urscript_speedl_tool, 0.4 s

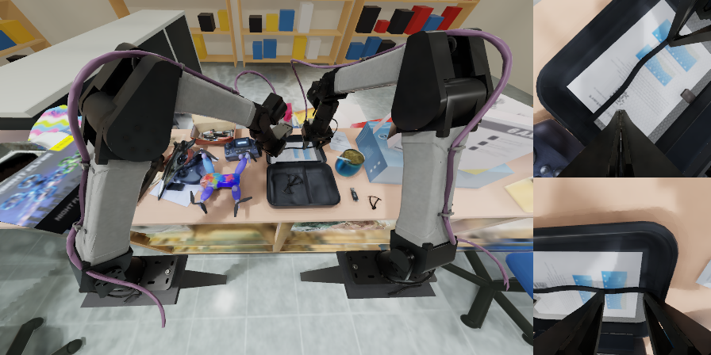R 187 434 451, -5 100 0, 100 5 4, 49. L 45 439 421, 35 89 29, 74 -8 -67, 0. Camera 458, 1 82 57, 100 -1 0

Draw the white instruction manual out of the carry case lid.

speedl(in_tool([-0.002, 0.000, 0.004, 0.00, 0.00, 0.00]), a=5) # right
rq_move(114) # right
speedl(in_tool([0.000, 0.000, 0.000, 0.00, 0.00, 0.00]), a=5) # left
rq_move(255) # left
